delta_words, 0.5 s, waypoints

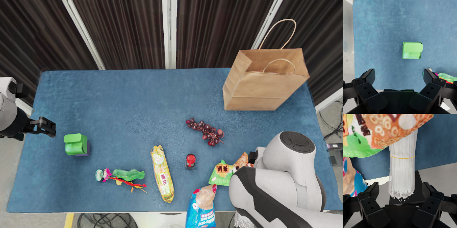R 233 774 18, -6 94 -34, 98 -1 -21, 75. L -403 617 193, 0 100 0, 99 0 11, 85. Camera 857, -2 92 38, 100 2 0

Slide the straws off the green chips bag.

R right 3 down 55 near 2 ccw 1 tipleft 1 open 1
